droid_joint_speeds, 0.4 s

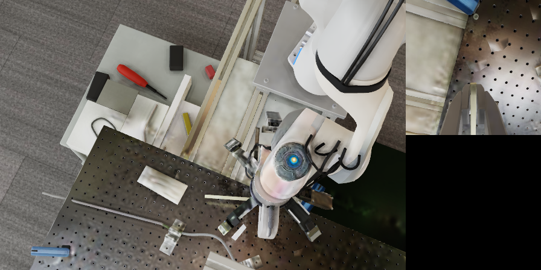R joints 2 7 -1 -159 8 168 108, 6 392 452, -2 4 -100, -32 95 4, 7. Camera 67 625 1659, 12 -25 -96, -91 -42 0

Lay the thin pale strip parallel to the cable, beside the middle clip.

[1.12, 0.48, -0.62, 0.53, -0.57, -0.05, 1.52, 1.00]
